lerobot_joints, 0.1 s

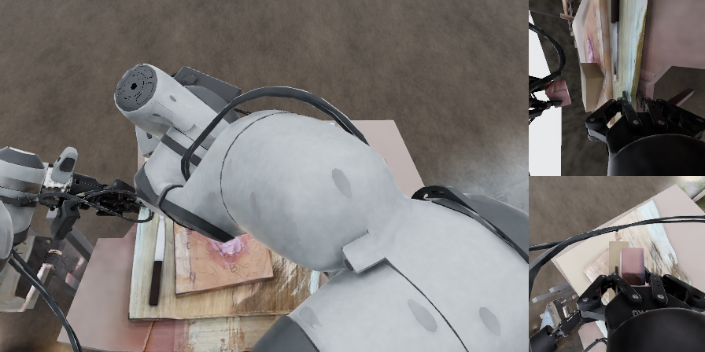R joints 39 28 -8 -100 -29 137 -96, 640 63 173, 37 -23 -90, -52 -86 0, 54. L joints 15 45 5 -102 -61 109 57, 596 256 24, 6 -82 -58, -3 58 -82, 28. Camera 119 -25 853, 56 -1 -83, -1 -100 0
{"right_j1.pos": 39.0, "right_j2.pos": 28.1, "right_j3.pos": -8.4, "right_j4.pos": -100.4, "right_j5.pos": -28.8, "right_j6.pos": 137.1, "right_j7.pos": -96.3, "right_grip.pos": 62, "left_j1.pos": 15.0, "left_j2.pos": 44.5, "left_j3.pos": 4.5, "left_j4.pos": -101.6, "left_j5.pos": -60.7, "left_j6.pos": 108.8, "left_j7.pos": 57.3, "left_grip.pos": 32}

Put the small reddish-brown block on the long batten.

{"right_j1.pos": 39.0, "right_j2.pos": 28.1, "right_j3.pos": -8.4, "right_j4.pos": -100.4, "right_j5.pos": -28.8, "right_j6.pos": 137.1, "right_j7.pos": -96.3, "right_grip.pos": 16, "left_j1.pos": 15.4, "left_j2.pos": 43.9, "left_j3.pos": 4.8, "left_j4.pos": -101.8, "left_j5.pos": -60.3, "left_j6.pos": 108.2, "left_j7.pos": 57.5, "left_grip.pos": 0}
